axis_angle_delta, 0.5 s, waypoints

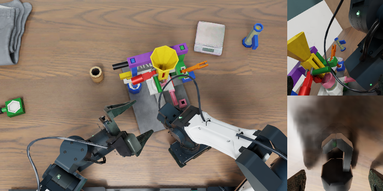R 131 -110 18, -22 -14 -97, 53 -85 0, 68. L 198 45 241, 56 -82 -4, -71 -46 -53, 90. Camera 22 38 925, 33 0 -95, 0 -100 0

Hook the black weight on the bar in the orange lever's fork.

right position: 0.1 0.0 0.0; rotation: -0.11 0.06 0.99 0.5; gripper: 0.0
left position: 0.0 0.0 0.0; rotation: 0.55 0.76 0.34 0.8; gripper: 9.1
